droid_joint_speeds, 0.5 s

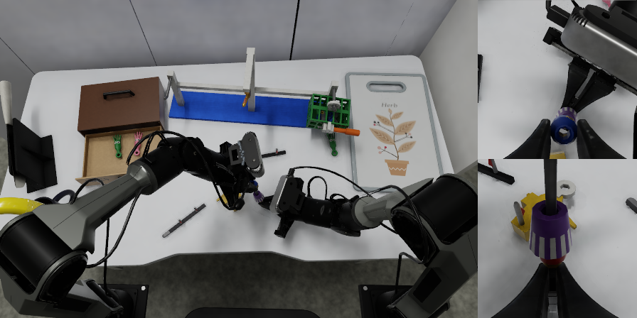R joints 32 108 -25 -38 -44 3, 235 -34 36, 30 77 -56, 93 -37 0, 5. L joints -36 97 -63 -35 43 67, 250 1 139, 0 -56 -83, -98 -16 11, 20. Camera 3 -5 844, 40 4 -92, 0 -100 -4

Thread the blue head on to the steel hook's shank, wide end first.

[-0.01, 0.00, 0.00, 0.00, -0.01, -0.01, 1.00, 0.00, 0.01, -0.01, -0.04, -0.01, 0.03, 1.00]
